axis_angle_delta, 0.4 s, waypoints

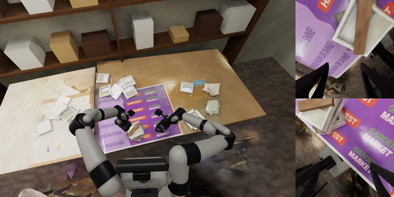R 354 -106 139, 1 49 -87, 74 -59 -32, 90. L 351 153 153, 0 -1 -100, -64 -77 0, 59. Camera -104 -33 1212, 55 1 -83, -2 -100 -3

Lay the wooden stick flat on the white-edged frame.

right position: 0.0 0.0 0.0
left position: -0.3 1.4 0.6; rotation: 0.95 0.12 -0.28 0.6; gripper: 6.0
